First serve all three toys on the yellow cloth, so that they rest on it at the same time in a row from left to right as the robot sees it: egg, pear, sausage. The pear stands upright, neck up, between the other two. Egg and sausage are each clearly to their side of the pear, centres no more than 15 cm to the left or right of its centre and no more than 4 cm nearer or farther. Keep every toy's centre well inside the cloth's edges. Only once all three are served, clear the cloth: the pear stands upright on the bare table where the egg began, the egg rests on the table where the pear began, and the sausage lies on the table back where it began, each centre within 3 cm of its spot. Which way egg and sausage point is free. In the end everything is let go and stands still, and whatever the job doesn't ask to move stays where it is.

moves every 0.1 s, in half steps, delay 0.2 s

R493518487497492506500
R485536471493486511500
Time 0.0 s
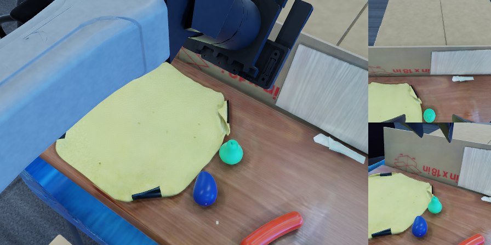C553 R524593343547567557579497438073

R471576442485474515500
R455618418477466518500
R443650403470460521500
R439654403468454521500
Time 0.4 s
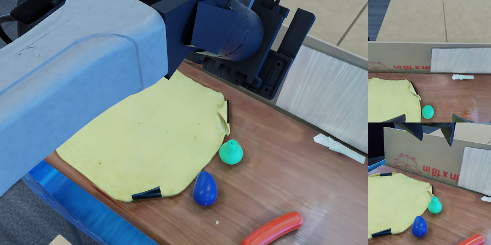C553 R523596338543569559582498443073

R442642409470452519500
R444630415471452517500
R452604434477456512500
R459582449479460510500
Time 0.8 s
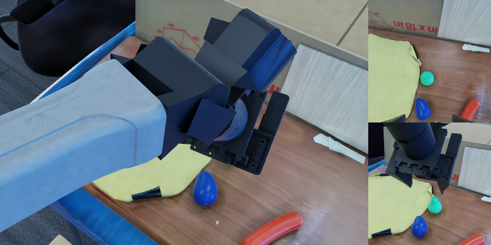C553 R516617322526581553591499458073

R471552470487470507500
R478536480491482507500
R481532486493490509500
R481532486493496511500
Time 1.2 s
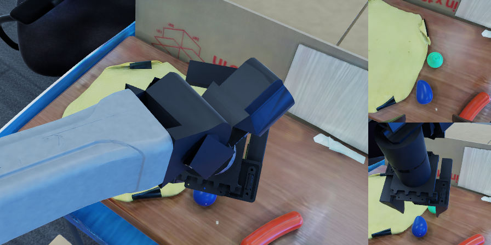C553 R512625316516585549597497474073

R481532486493498511500
R481532486493498513500
R483526487495498510500
R489516493497500506500
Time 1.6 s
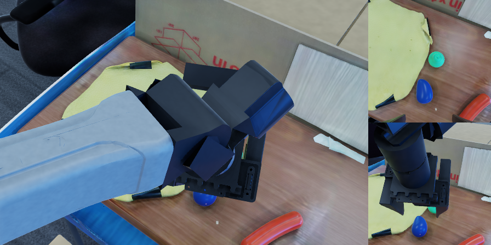C553 R512626316514586549597497477073

R494508497
R498504498
hold
hold
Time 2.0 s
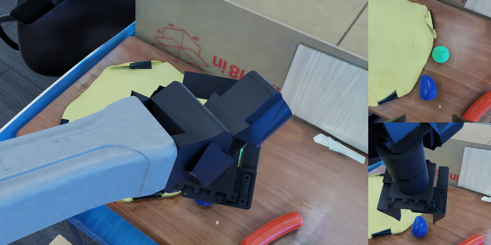C553 R510629314511587548597500478073

hold
R501516508500496500500
R502532518500490500500
R503554530500486500500
R503564540500484500500
R499560538500488500500
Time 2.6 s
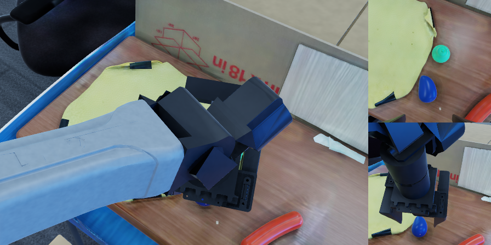C553 R511633315510587547598500478073

R497550532500492502500
R498534524500496500492
R500524520500498500492
R499512514
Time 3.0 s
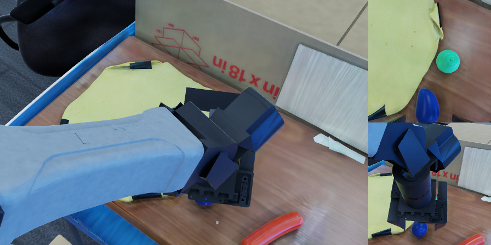C553 R511643321507588548599500485070

R499504508
R501500506
R501498508
R503498508
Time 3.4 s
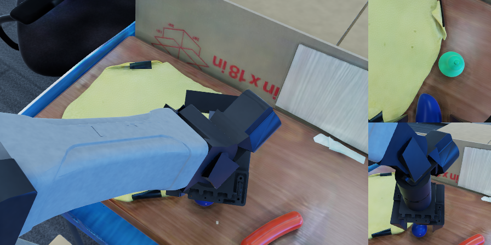C553 R511645322506588548599501485065

R503498508
R502498504
hold
hold
hold
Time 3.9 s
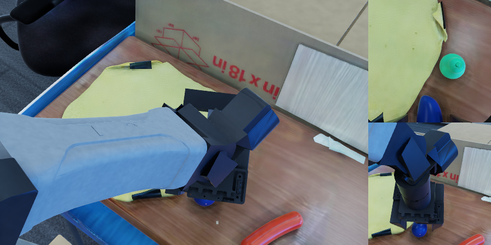C553 R511645323506587548599501485065

hold
R502500500500500498481
R502500500500500500481
R500500500500500500483
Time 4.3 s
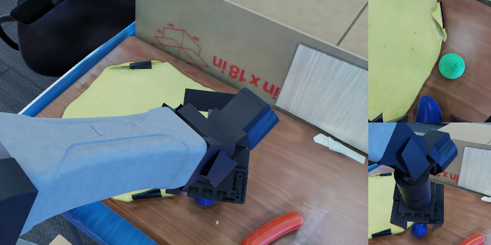C553 R511645323507588548599501485059

R500498500500500500494
R500498500500500500461
R500498500500500500464
R500474500507500493466
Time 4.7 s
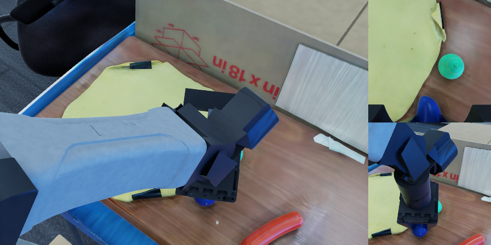C553 R511645323507588548599500485036

R500452502515500487466
R473434534517498488466
R444430567515498493490
R414448596506498503490
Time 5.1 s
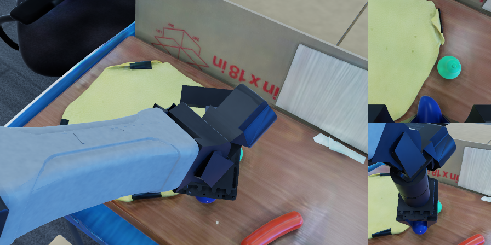C553 R511641324510585551599497485035

R415450612503506506490
R420458621501510506490
R418472622496514504490
R418484624496514502490
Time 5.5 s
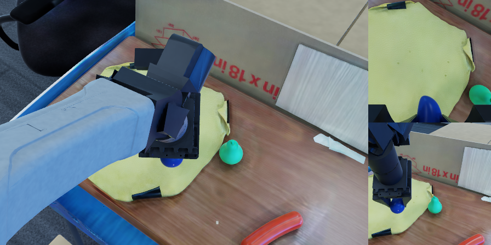C553 R495635338504585553600498495035

R419486628498512500490
R421494627500512500490
R421502627502510500490
R441518602504510500490
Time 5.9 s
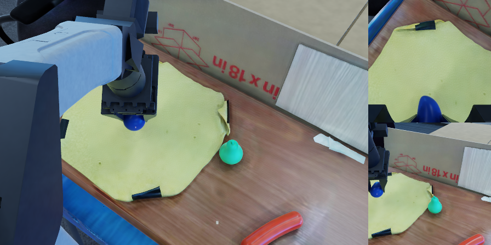C553 R478636357502588547600500497035

R459532578506510499490
R484530544506508499490
R496522528504506500490
R502504520504504500490
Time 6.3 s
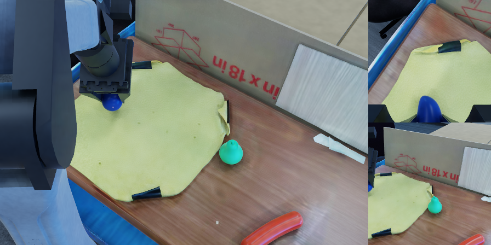C553 R468643370502589546600500496035

R503502512
R501498510
R501498510
R501498512
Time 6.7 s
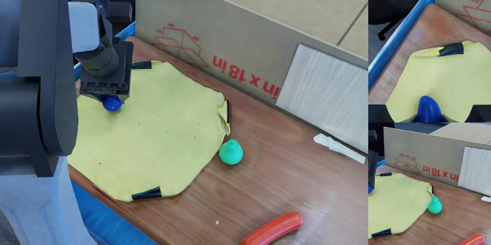C553 R468645372504588547600499494035

R501498510
R501496510
R501496510
R501496510
R501496508
R500496504
R500496504
R500496502
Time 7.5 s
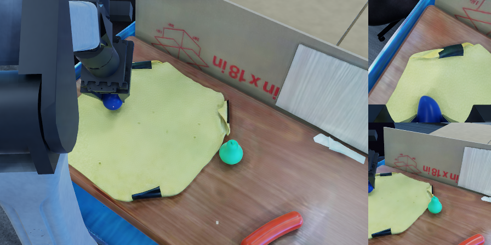C553 R468645373504588547600499493035

R500496502
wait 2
R500496502502500500514
R500496500502500500511
R500496500502500500520
R500496500500500500508
R500472500508500501509
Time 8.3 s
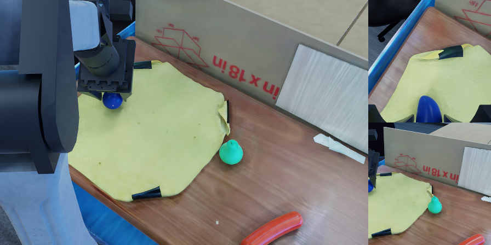C553 R468644373504588547600499493048

R500448500514500501500
R526410480516508501519
R553380459514516501517
R588396432508524499507
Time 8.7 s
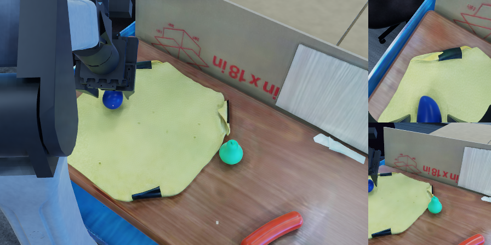C553 R468641373504587549600499493063

R618422421506530499500
R628458406502532500500
R627486393496532500500
R620516379490530501500
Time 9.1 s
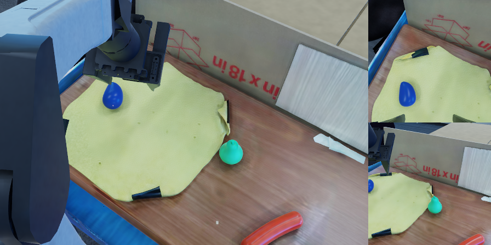C553 R483624364513584553597500478075

R614530378488528503500
R602538385489524507500
R593540393491522507500
R561544418491516509500
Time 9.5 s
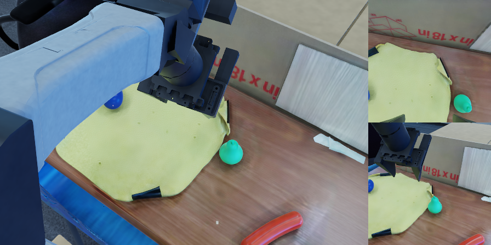C553 R507623347526584547589498455075

R533544439493512509500
R505536467495502508500
R492532477495498508500
R484528483495496508500
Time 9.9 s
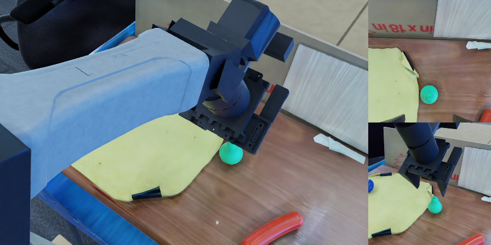C553 R521626336532586541582497442075

R484528483495496508500
R484528483495496508500
R484528483495496508500
R489522487497496508500
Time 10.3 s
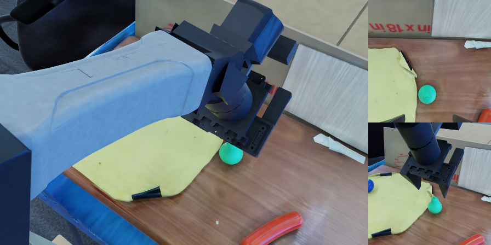C553 R521627335531586541582497442075

R493514493
R496508496
R496504498
hold
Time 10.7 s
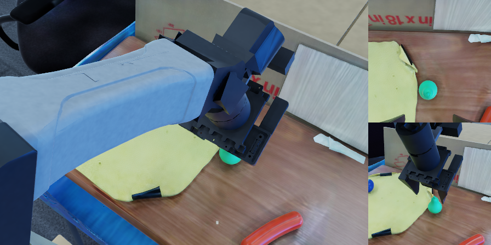C553 R519629334528587540583499444075

hold
hold
R505516510
R508530519
R514552527
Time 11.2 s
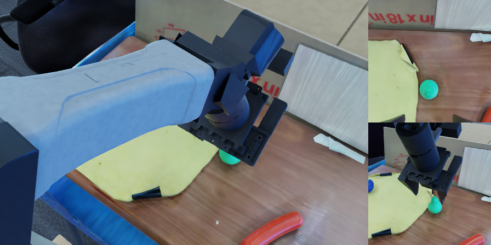C553 R519630334527588540583500444075

R515564531
R513562529
R510554523
R506536520498502500494
